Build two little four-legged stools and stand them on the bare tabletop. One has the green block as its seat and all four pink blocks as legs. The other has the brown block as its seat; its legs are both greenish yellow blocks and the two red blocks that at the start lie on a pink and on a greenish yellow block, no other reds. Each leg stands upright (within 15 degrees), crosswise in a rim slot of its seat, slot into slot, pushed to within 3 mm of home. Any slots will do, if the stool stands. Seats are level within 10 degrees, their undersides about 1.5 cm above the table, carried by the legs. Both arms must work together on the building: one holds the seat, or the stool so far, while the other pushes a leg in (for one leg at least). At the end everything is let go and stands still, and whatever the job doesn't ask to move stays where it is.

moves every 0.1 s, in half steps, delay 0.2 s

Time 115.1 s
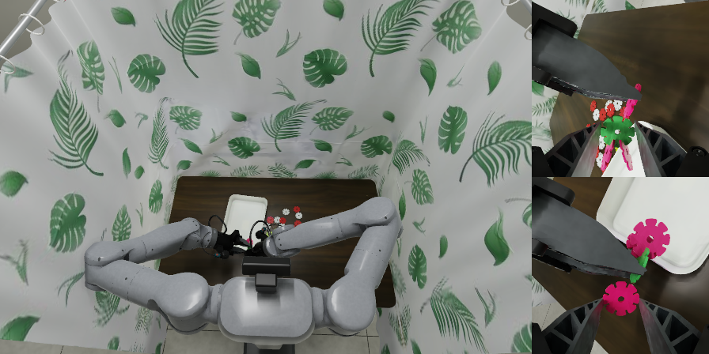C559 R478801343447584507580548535031e582709340 L479801351581558497445575463031e383713311

R503502508
R503502510
R501500512
R501500516
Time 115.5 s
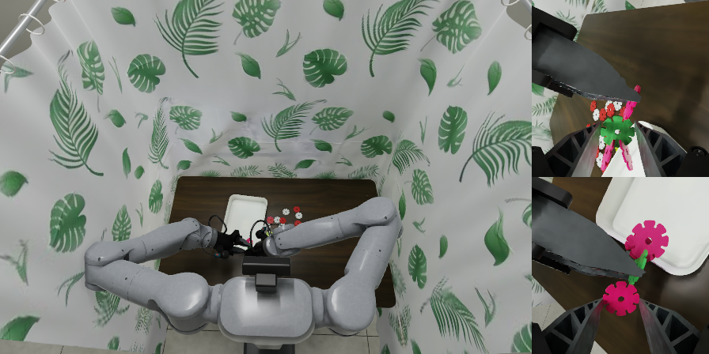C559 R478801343446584506580549535031e582709340 L479801351581558497445575463031e383713311

R502500520
R502498522502502500490
R501498516
R501498514502502500504
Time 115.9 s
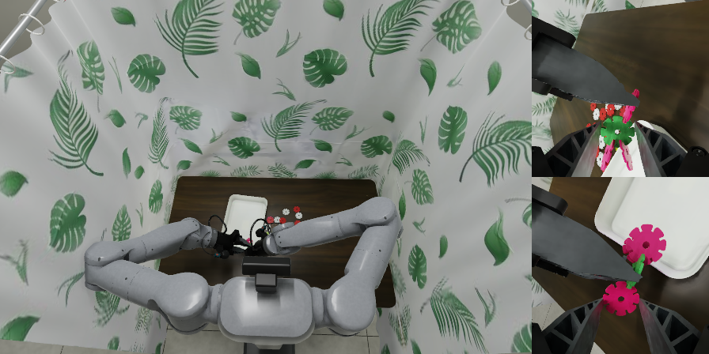C559 R478801345446584506580549534031e582709340 L479801351581558497445575463031e383713311

R503498512
R503498510
R501498510
R501498510
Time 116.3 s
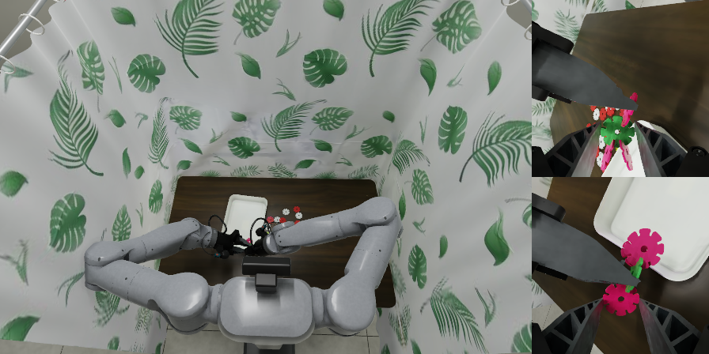C559 R478801345446584506580549534031e582709340 L479801351581558497445575463031e383713311

R501500508
R500500504
R500500504
R500500504
R500500504
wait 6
R500500500
R500500496
R500500496500500500514
R500500496500498500506
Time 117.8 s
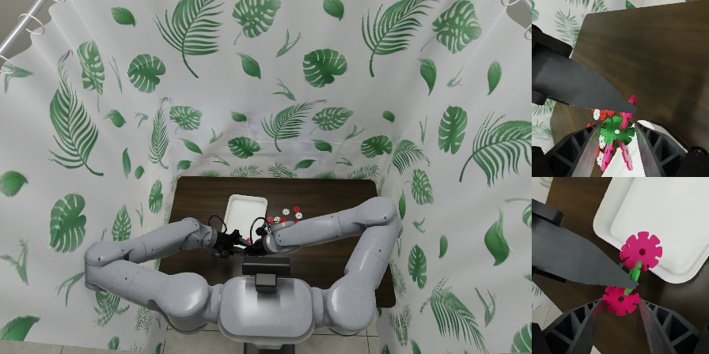C559 R478801346446584507580549534031e582709340 L479801351582558497445575463031e383713311

R501500492
R499502484 L501498506
R498502482 L501498506
R498502482 L500498504
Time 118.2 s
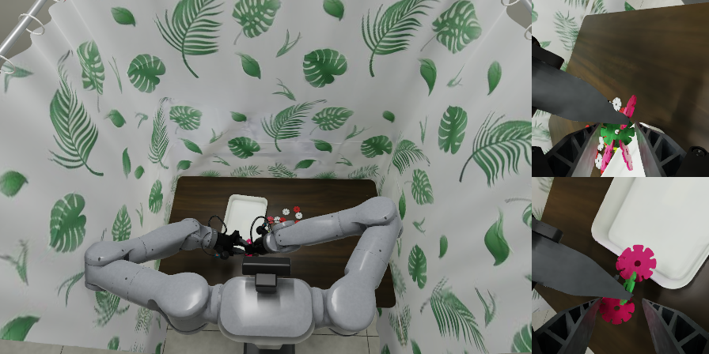C559 R479801348447584509581548534037e582709340 L479801350581558496445575463031e383713311

R499502484
R505494488
R511488489
R533480483506496495500
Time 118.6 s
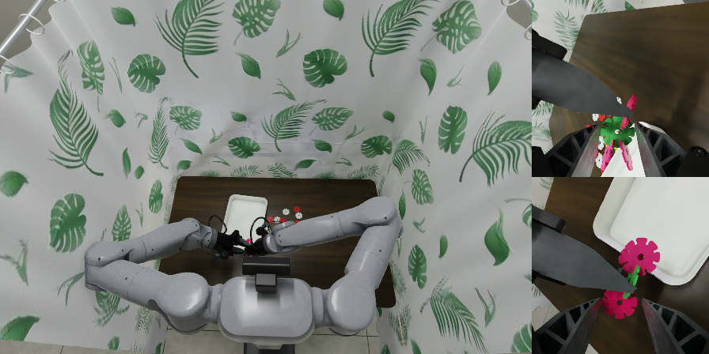C559 R478801346446584507580548535037e583709340 L479801351581558497445575463031e383713311

R552474473511492491500
R546476476511494493500
R534494519512494495507e525494482 L500500500528518500500
R527512554511492493507e511502491 L500500500554536499500
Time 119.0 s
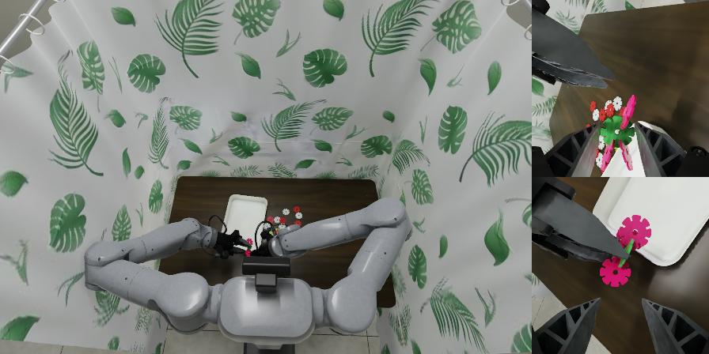C559 R485797341449586508580544540037e587705337 L479801351581558497445575463031e382713311

R522516566511494493500 L500500498552538498500
R518516565512494495500 L500500498550538498500
R518518569513492493500 L498504500556540499500
R518518567513492493500 L500502498554538497500
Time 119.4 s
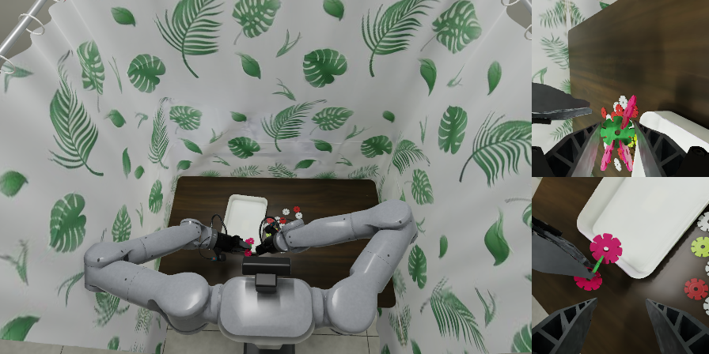C559 R490799350452587512580537548043e589704335 L479801351581558497442581506031e382713310

R516518565513492493500e492508505 L500502498526520500500
R518520569513492491500e492512505 L498504498
R515518563511494493500
R513518563512492495500
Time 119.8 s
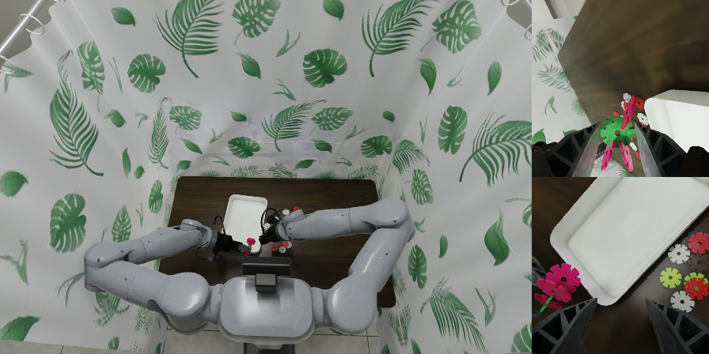C559 R494803364456588518578527556043e588705336 L479801351581558497448575540031e382713310

R516520565511490493500
R517522561511492491500
R515524559511492493500
R515528559511492493500e485522507
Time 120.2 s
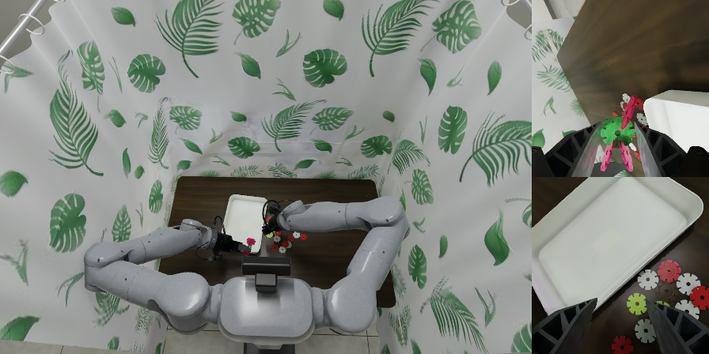C559 R497806377459588523575519563043e585706338 L479801351581558497447575540031e382713310

R517528553509494493500e487524507
R507516530506496497500
R503522516
R501530510
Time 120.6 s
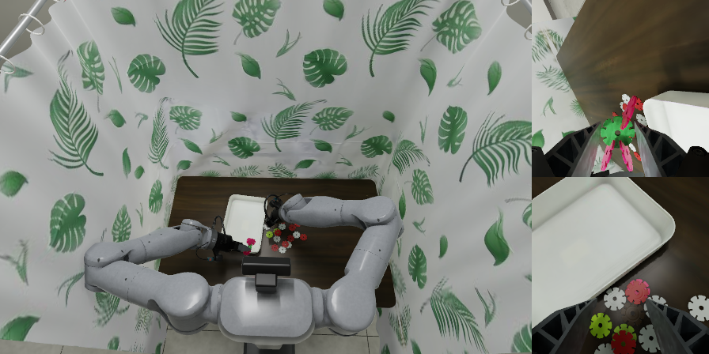C559 R501811388461588528573511568043e582709340 L479801351581559497447575540031e382713310

R503532506500500498500
R501526506502498498500
R500522504
R500518502
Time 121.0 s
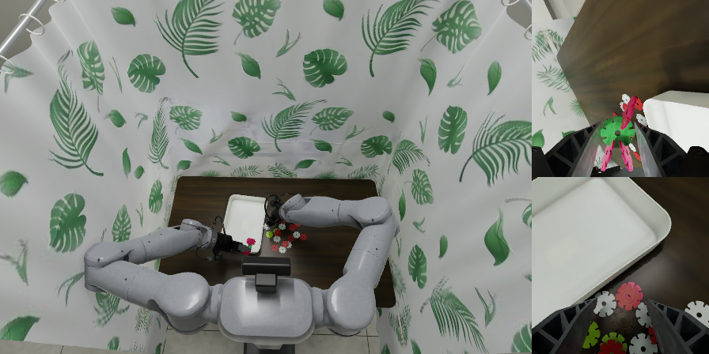C559 R501816391462588529572509569043e580711341 L479801351581559497447575540031e382713310

R500514502
R500514504
R500514504
R500514502502498498500
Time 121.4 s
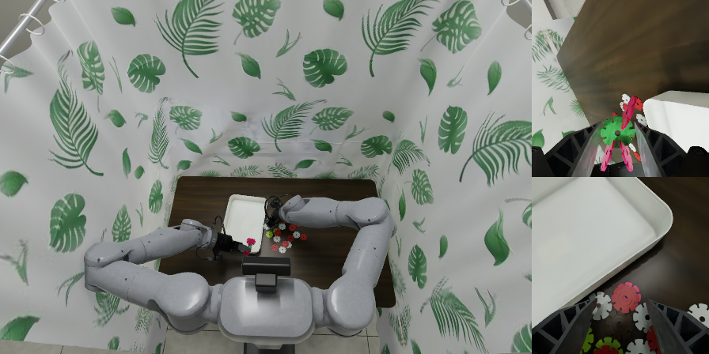C559 R501819392462588529572509569043e578713341 L479801351581558497447575540031e382713310

R498510500
R498504500e502510498
Re504508496
hold
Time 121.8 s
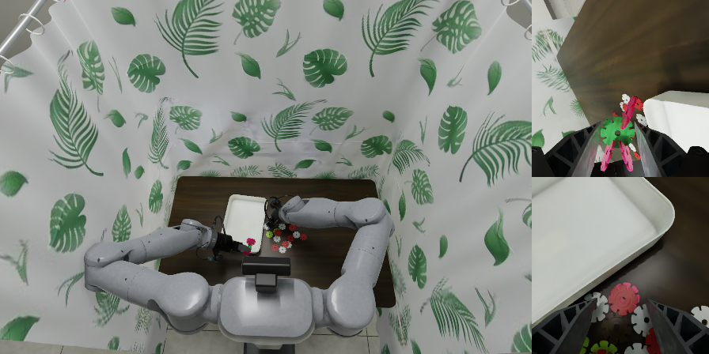C559 R501821392462588529571508570043e577714342 L479801351581558497447575540031e382713310

hold
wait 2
R502512500500500500508
R502520498500500500508
R500522496
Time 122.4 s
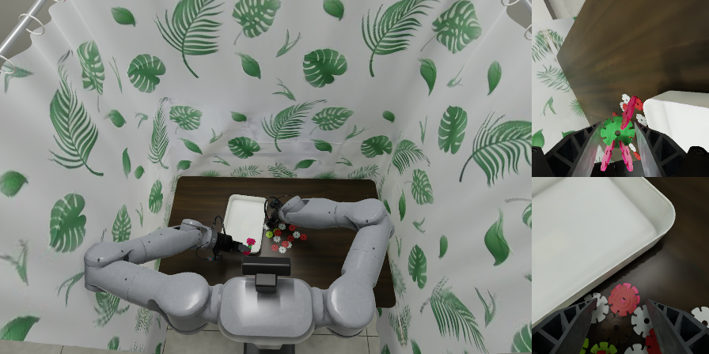C559 R501821392463588529571507570045e577715341 L479801351581558497447575540031e382713310

R497520494
R498514496
R498512496498498500495
R498512498500498500495
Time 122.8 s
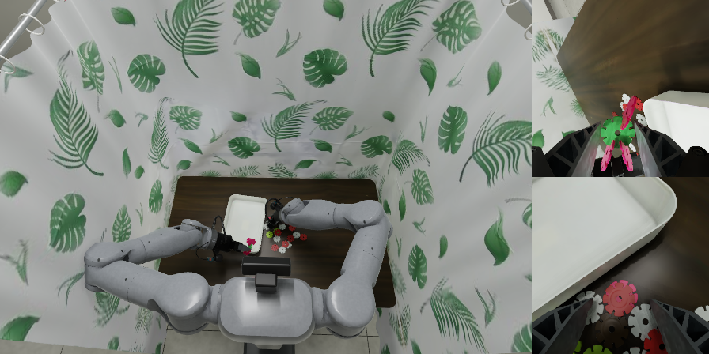C559 R502825392463588529572507569051e577718341 L479801351581558497447575540031e382713310

R498512498
R498510496
R498508498
R498506498
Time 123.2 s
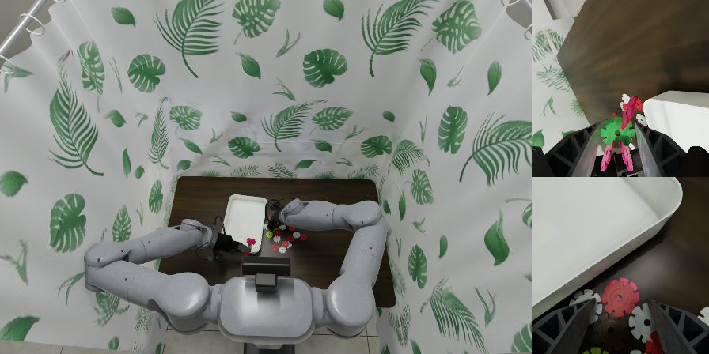C559 R502827392463588529571507570046e576719342 L479801351581558497447575540031e382713310

R498504496498500500478
R498504496498500500478
R495504494498500500488
R495502494500500500494
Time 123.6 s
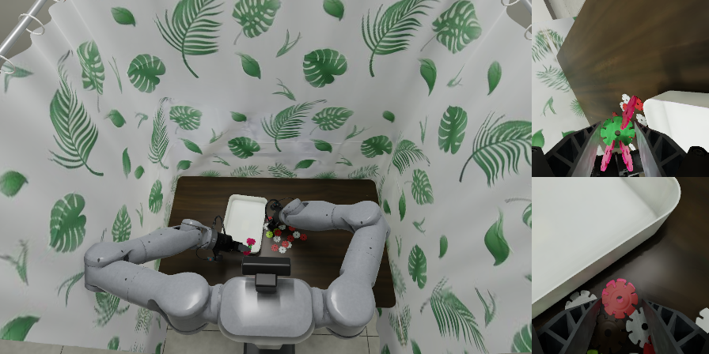C559 R502828393463588529571507570033e576719342 L479801351581558497447575540031e382713310

R497502494500500500494
R497502494498498500494
R500502496498498500504
R500502496
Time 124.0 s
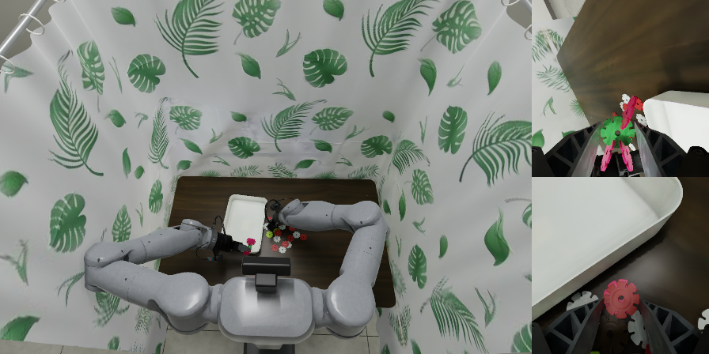C559 R502828392463588529571507570031e575719342 L479801351581558497447575540031e382713310

R500502496500500500490
R500502498500500500504
R500502498
R502502498
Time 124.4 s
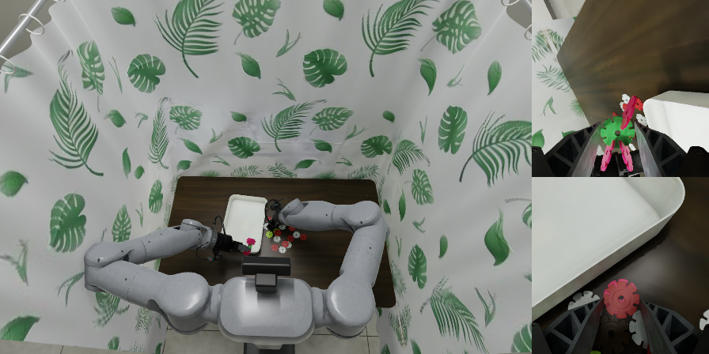C559 R502828392462588529571508570031e575719342 L479801351581558497447575540031e382713310

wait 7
R500492500
R500482500
R508470519
R518462541
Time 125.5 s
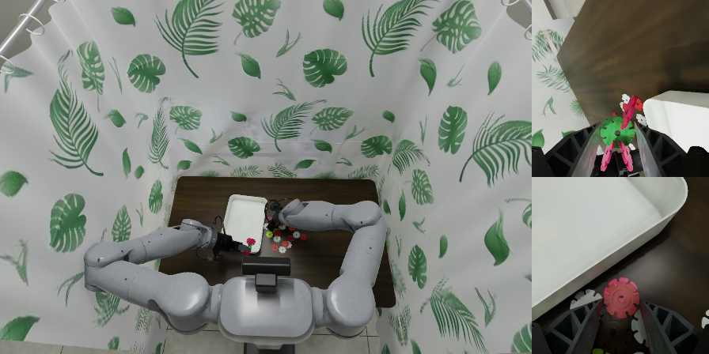C559 R501827391462588528571508570031e576719342 L479801351581558497447575540031e382713310

R525470558
R528484566
R528492564
R523492552
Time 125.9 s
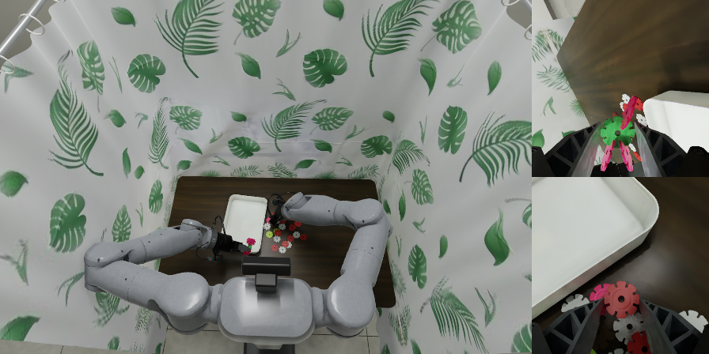C559 R505823397462588527571509570031e576716342 L479801351581558497447575540031e382713310

R518494543e496510500
R510494525e500510498
R503504516
R505512516
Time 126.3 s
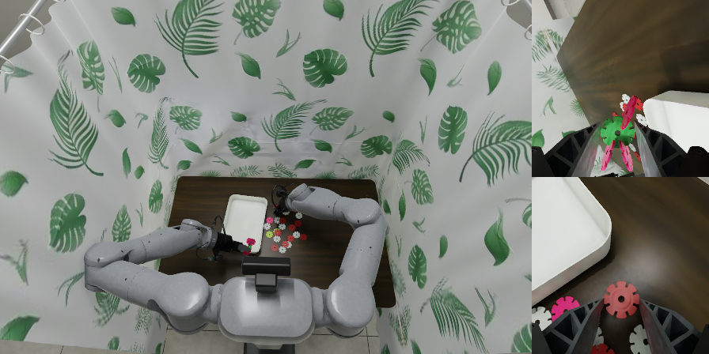C559 R509823406462588528571508570031e574717343 L479801351581559497447575540031e382713310

R506512518
R503510514
R503508514
R503508514
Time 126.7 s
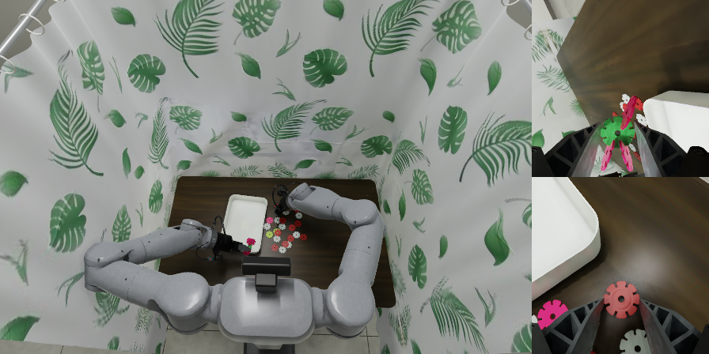C559 R510825408462588528571508570031e573719343 L479801351581558497447575540031e382713310

R503504510
R501502506
R501504506
R501502506502500500514
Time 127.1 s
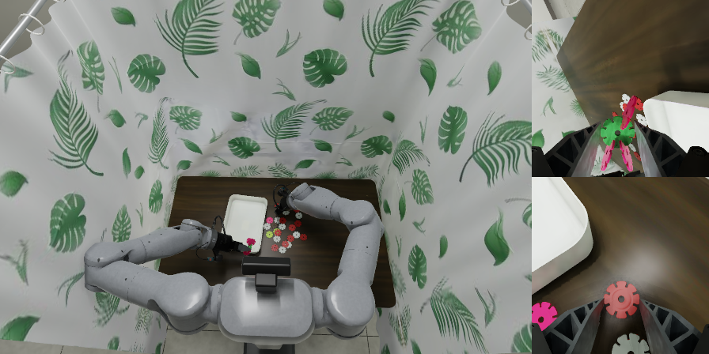C559 R510827409462588528571508570031e572721343 L479801351581558497447575540031e382713310

R501498506502500500507
R500498504
R502500504
R502500504
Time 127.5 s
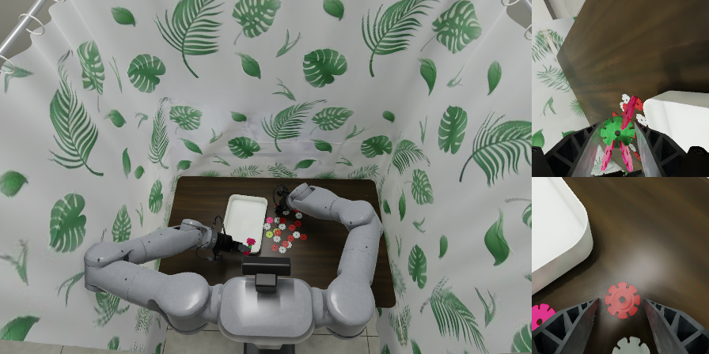C559 R510828409462588528571508570039e571721343 L479801351581559497447575540031e382713310

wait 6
R500490500
R500482500
R491468489500486496500
R482456477499474490500
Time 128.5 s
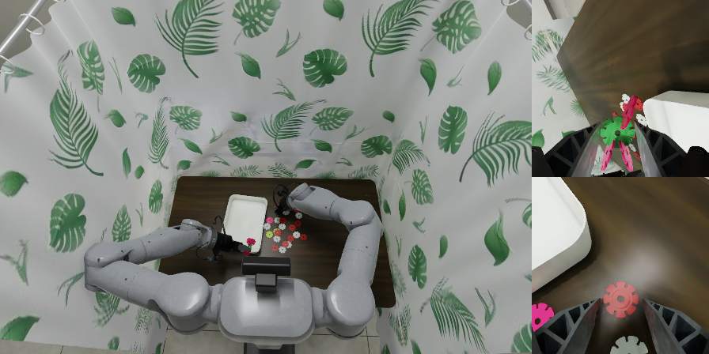C559 R510827409463588528571507570037e571720343 L479801351581558497447575540031e382713310

R473466468501472488500
R469482467501474490500
R473494466499478492500
R483494483500488496500
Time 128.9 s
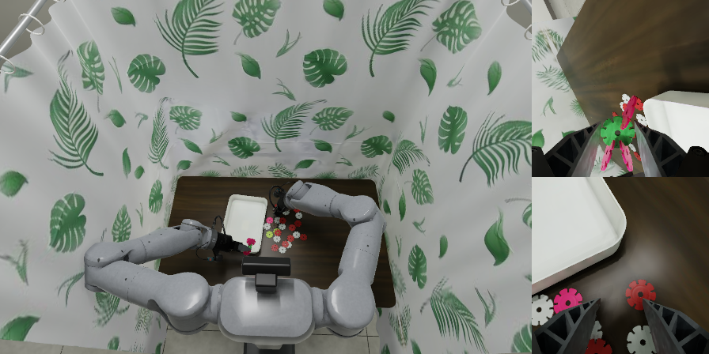C559 R507822404465591522559503581037e571715344 L479801351581559497447575540031e382713310

R487494487500492496500
R487496485500490496500
R485496483500488496500
R487494487500490496500
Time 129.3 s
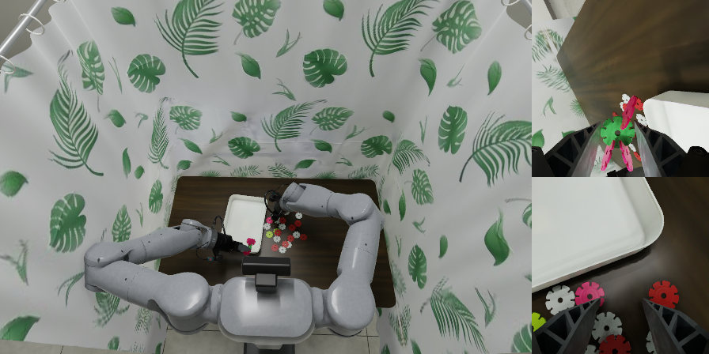C559 R505822399467593518551501586037e569713345 L479801351581559497447575540031e382713310

R487494489500492498500e500502500
R487494489500492498500e502502500
R489496485500494498500
R489498487500494498500
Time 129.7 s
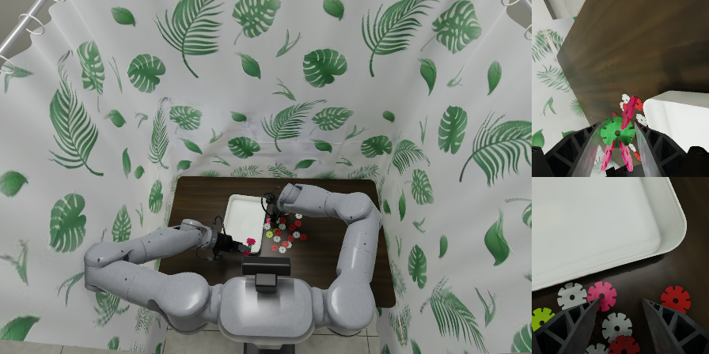C559 R503822397469594516545500589037e568713346 L479801351581559497447575540031e382713310

R492496495
R496494500
R498494502
R498496502
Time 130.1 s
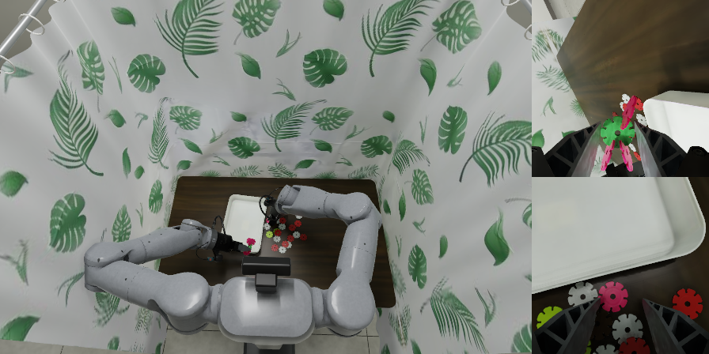C559 R501822394469594515543499590037e568713346 L479801351581559497447575540031e382713310

R498496500
R498496500
R498496502
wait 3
R498504498498490496476
R497510494497480490476
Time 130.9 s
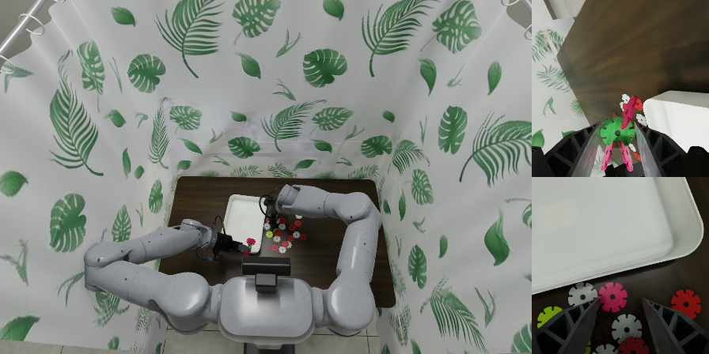C559 R501822394469594515543499591037e567712346 L479801351581559497447575540031e382713310

R495514494497478486488
R495514494497476488500
R496512496497476488500
R498512496497476486500
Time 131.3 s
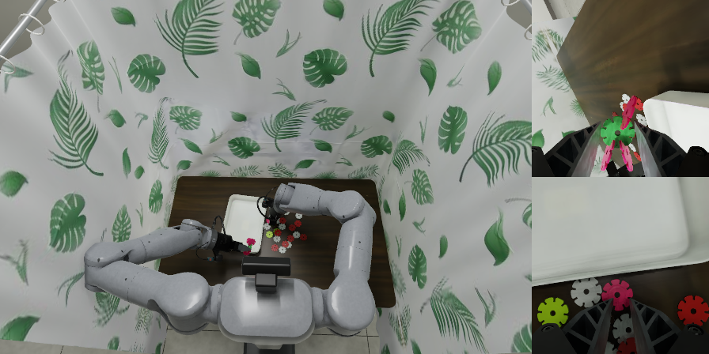C559 R501824393474596509530500595014e562712348 L479801351581559497447575540031e382713310

R494514499499486492500
R494514501
R500516498
R502516496
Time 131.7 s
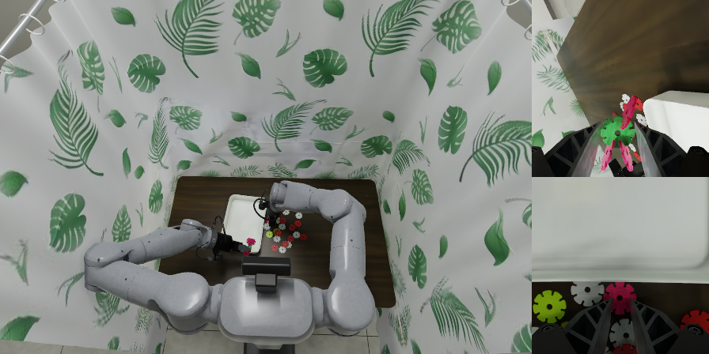C559 R500826393480598504518499598014e556712349 L479801351581559497447575540031e382713310

R502510500
R502506502
R505504508
R505504512
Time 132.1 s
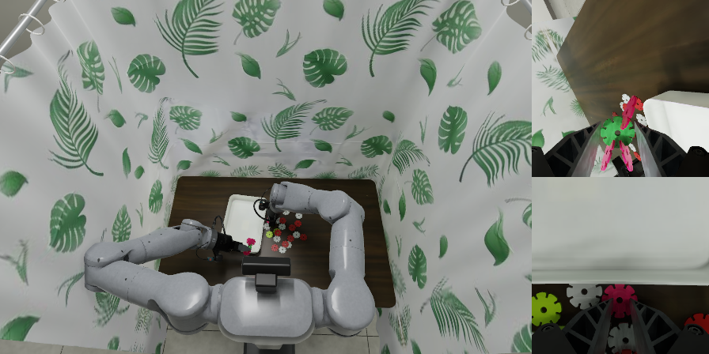C559 R500828393480598504518499598014e555713349 L479801351581559497447575540031e382713310

R507504515
R505506514
R505506508
R502504500
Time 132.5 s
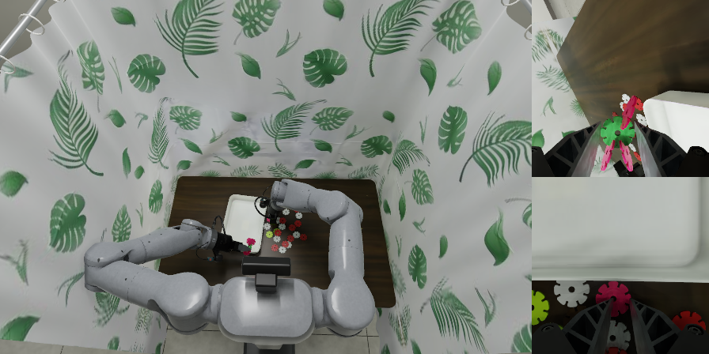C559 R501828396480598504518499598014e554714349 L479801351581559497447575540031e382713310

R502496496
R500488496
R500480496500500500525
R500474496500500502525e522486498
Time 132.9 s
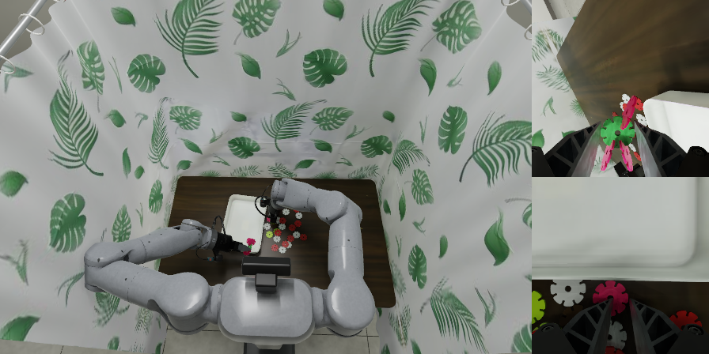C559 R501827396480598504518500598014e554714349 L479801351581559497447575540031e382713310

R500482496500500502513e520494498
R502494500
hold
hold
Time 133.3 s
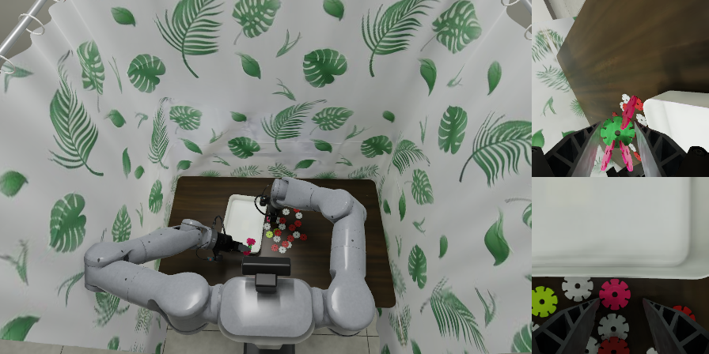C559 R501824396479598504517500598038e556712349 L479801351581559497447575540031e382713310

hold
R499508494500500500506
R499514490500498500506
R497518486
R499516490
R499516492500498500492
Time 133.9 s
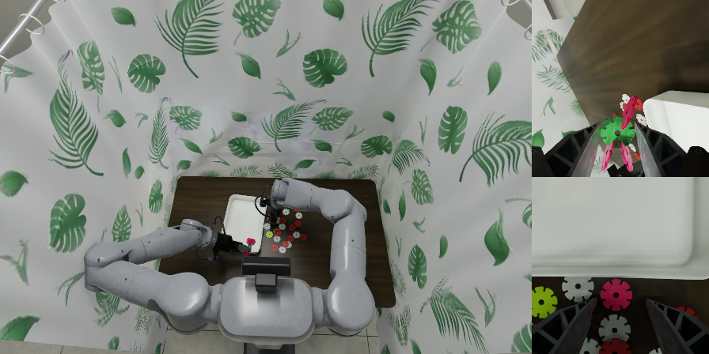C559 R501825395479598504517499599044e556713349 L479801351581559497447575540031e382713310

R500514496500498500492
R500512496500498498495
R500510498
R500510496
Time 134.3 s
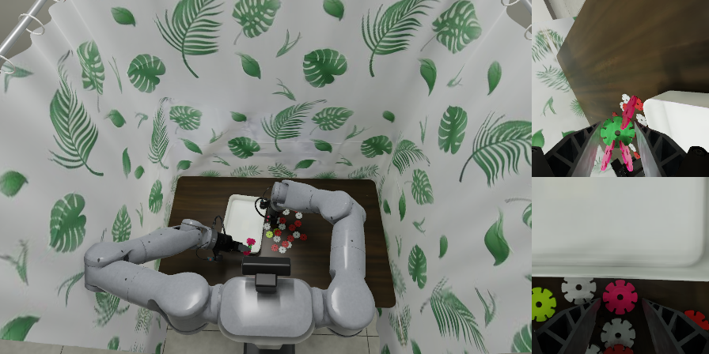C559 R501827394479598504516499599036e556714349 L479801351581559497447575540031e382713310

R500510496
R500508498498500500488
R500504498500500500488
R499504494500500500493
